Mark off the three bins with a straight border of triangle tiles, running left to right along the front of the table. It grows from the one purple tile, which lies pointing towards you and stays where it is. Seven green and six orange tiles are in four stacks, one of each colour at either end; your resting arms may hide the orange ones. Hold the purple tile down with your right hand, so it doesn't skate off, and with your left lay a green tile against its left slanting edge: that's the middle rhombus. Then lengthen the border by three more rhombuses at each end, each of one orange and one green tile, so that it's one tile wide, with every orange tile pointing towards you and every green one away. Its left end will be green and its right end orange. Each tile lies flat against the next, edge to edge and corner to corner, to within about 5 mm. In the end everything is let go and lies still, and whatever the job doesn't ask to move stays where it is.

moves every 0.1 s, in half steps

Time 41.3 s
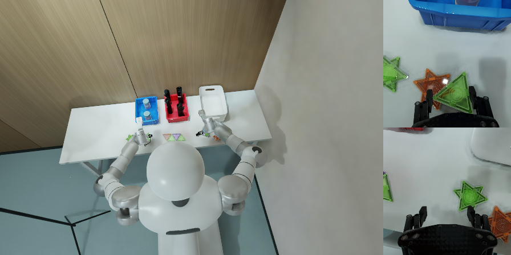C559 R521836439488594531405497470070e577755359 L413839434488586549595496530060e391771329

R568500504500510498500 L560498499502490496500
R568500504498510498500 L558500499502490496500
R570500504498510498500e531482488 L560500497500488496500
R568500504500510498500 L558500497500488496500
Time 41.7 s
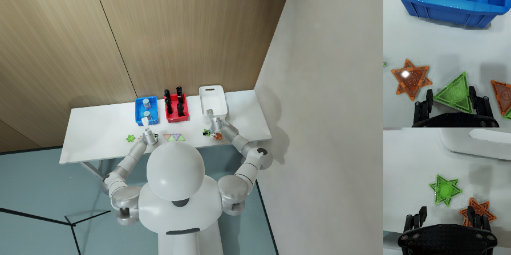C559 R534836440491595530403498477070e583753356 L424839433485586548592495538060e398774331

R566498505500510498500 L552502499500490496500
R554500503500508500500 L544504498500490498500
R548500505500508498500 L538504498500492498500
R540500504500508498500 L532504498500494498500
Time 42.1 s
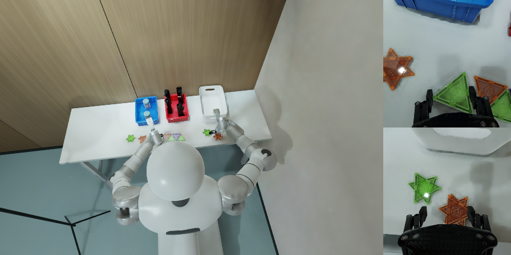C559 R544836440494595531402499482070e587751354 L433839433483586548589493544060e404776333

R528500501 L520502499
R526500501500504500500 L516504499500496498500
R524500501498504498500 L512506501500494498500
R522500501498504498500e504488502 L514506499500494500500
